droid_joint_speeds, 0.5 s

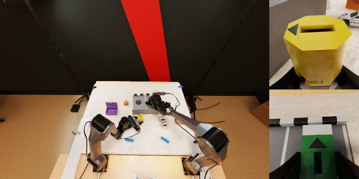R joints 33 95 -60 15 21 14, 430 -80 124, 75 6 -66, 6 -100 -3, 44. L joints -32 114 -22 -62 23 4, 299 28 21, 51 -77 -38, -84 -55 0, 46. Camera -68 43 876, 63 4 -77, 2 -100 -3

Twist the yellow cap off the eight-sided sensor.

[-0.02, 0.08, -0.06, 0.06, -0.03, 0.00, 1.00, 0.00, 0.00, 0.00, 0.00, 0.00, 0.00, 0.99]
